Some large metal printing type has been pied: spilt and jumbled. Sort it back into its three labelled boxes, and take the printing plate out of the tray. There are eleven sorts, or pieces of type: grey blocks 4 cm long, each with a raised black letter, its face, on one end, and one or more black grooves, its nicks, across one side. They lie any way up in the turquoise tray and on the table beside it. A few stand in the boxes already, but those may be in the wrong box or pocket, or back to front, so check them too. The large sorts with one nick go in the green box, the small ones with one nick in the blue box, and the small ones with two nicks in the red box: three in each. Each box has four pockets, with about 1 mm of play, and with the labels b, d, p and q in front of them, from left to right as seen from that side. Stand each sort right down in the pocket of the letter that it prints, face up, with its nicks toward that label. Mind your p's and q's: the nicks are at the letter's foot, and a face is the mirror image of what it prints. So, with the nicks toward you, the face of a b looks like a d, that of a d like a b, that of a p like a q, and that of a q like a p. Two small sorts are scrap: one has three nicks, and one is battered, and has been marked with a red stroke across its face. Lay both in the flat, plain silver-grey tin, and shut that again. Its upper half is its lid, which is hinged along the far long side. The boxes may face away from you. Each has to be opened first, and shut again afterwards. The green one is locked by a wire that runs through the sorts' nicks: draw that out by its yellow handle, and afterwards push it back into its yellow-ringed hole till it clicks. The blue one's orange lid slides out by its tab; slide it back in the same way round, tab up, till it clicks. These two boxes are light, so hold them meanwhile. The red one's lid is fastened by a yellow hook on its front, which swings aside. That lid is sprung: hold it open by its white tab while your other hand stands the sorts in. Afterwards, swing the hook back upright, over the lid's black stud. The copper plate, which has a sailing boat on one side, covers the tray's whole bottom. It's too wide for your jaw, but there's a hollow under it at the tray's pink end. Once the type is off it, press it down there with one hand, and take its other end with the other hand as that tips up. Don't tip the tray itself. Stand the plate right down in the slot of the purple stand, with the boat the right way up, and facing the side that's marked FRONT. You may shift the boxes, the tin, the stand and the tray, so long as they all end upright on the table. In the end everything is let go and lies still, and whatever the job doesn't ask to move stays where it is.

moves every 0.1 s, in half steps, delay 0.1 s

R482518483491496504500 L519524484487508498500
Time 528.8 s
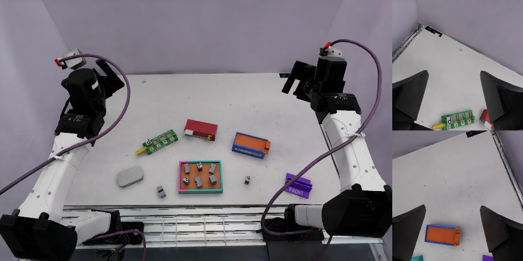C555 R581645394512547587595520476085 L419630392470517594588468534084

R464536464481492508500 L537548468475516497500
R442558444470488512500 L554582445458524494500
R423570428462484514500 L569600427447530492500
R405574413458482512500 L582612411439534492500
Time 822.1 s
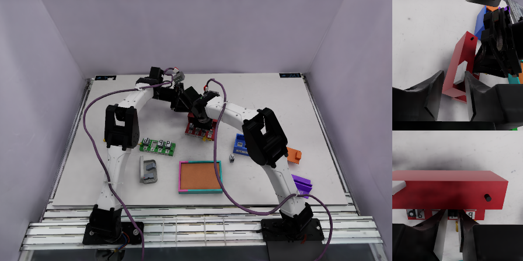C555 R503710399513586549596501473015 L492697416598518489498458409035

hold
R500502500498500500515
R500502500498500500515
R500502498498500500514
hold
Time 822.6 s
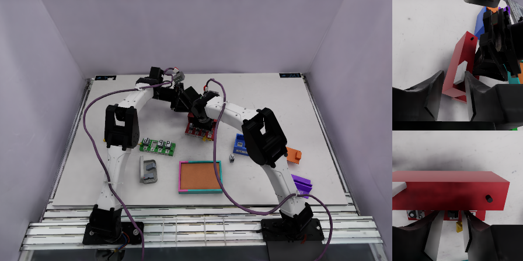C555 R503711399513586549596501473028 L492697416598518489498458409035

R502498498
R502496498
R502496498
hold
hold
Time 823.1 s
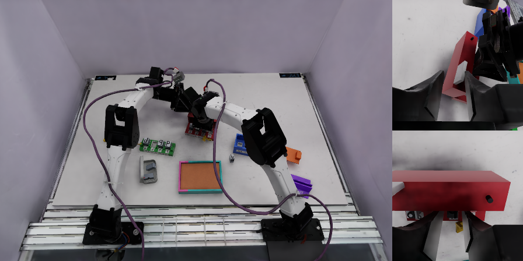C555 R503711399513587548596500473029 L492697416598518489498458409035

hold
R502496500
R502488498
R499478496
R498476492
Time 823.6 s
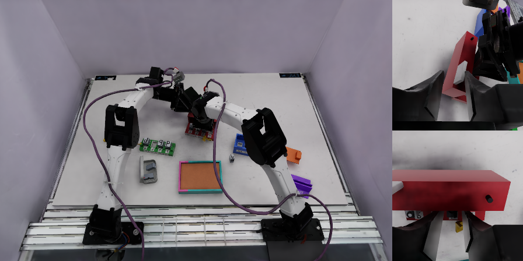C555 R503711399513587547596500473029 L492697416598518489498458409035

R496474489
R492468491
R490462492
R491456494505500503500
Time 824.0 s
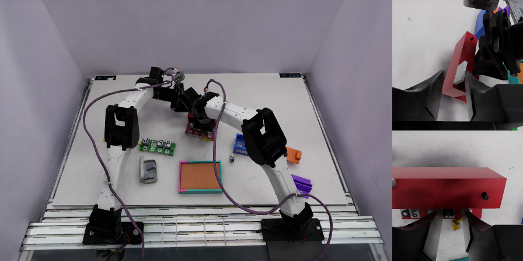C555 R504712398515588546596498473029 L492697416598518489498458409035

R491452494507502505500
R480440490509496506500
R473434485512488508500
R490408461520474508500
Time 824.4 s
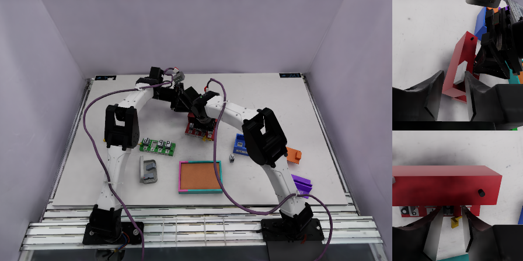C555 R504710397515588545596498473029 L492697416598518489498458409035

R510388439524460510500
R553394408530448506500
R573400404536442507500
R583436402540444506500
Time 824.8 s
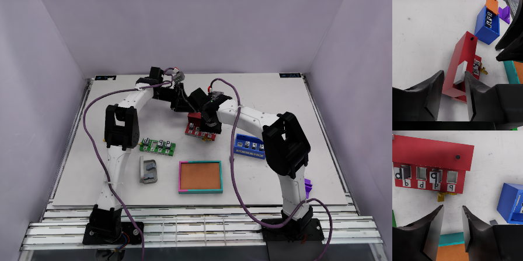C555 R511698385507585552599500488029 L492697416598518489498458409035

R583466404540446506500
R563512427533458504500
R546544444525466501500
R514554477516478501500
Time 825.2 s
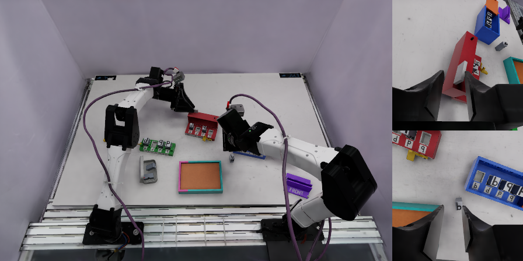C555 R528695367493578563600501510029 L492697416598518489498458409035

R501558494510486500500
R487530507509490502500
R482512512509494504500
R485508509507494505500
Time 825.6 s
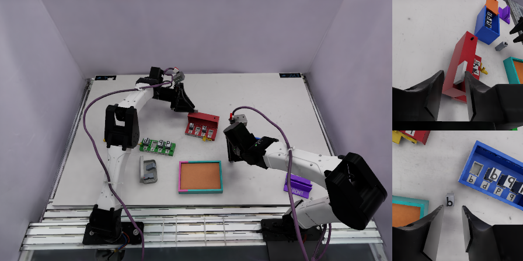C555 R531702364490576564599499516029 L492697416598518489498458409035

R489510504505496503500
R493512503
R492512500
R494512501
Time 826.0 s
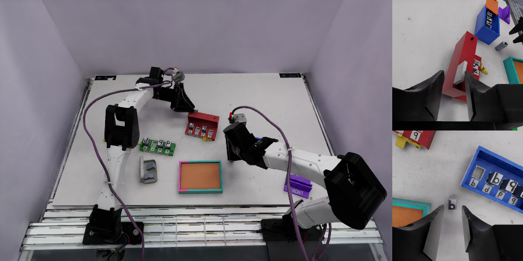C555 R530702365489575566599500516029 L492697416598518489498458409035

R496508501
R496502499
hold
hold
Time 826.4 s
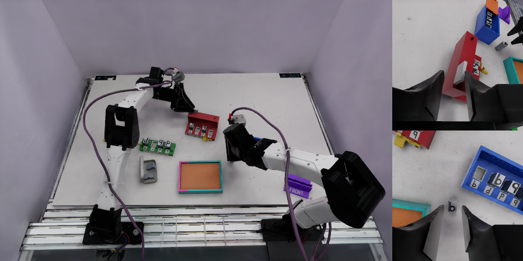C555 R530703365488574566599500517029 L492697416598518489498458409035

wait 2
R494506501500498502500
R491512504503498504500
R493526503
R496536501
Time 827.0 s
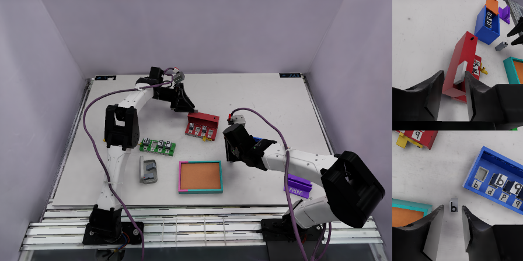C555 R529704365487574566598501518029 L492697416598518489498458409035

R498538498500500498500
R500532498
R496518503
R499506504
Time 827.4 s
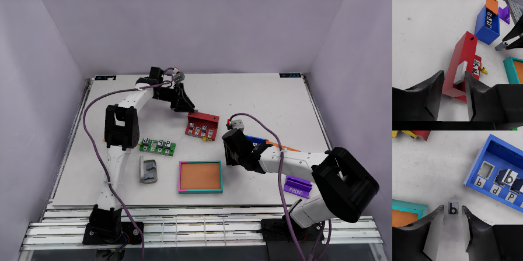C555 R529710364488575565598500519029 L492697416598518489498458409035

R499500506
R499498506
R501500504
hold
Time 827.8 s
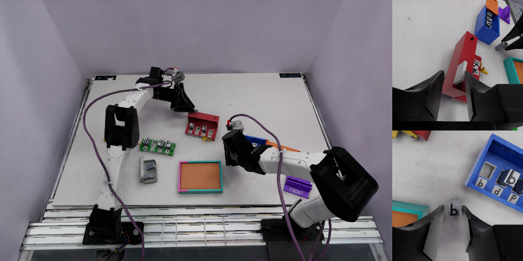C555 R529710364487574566598501519029 L492697416598518489498458409035

R502500502500502498472
R502500502500502498472
R502500502500500498481
R502500502500500498487
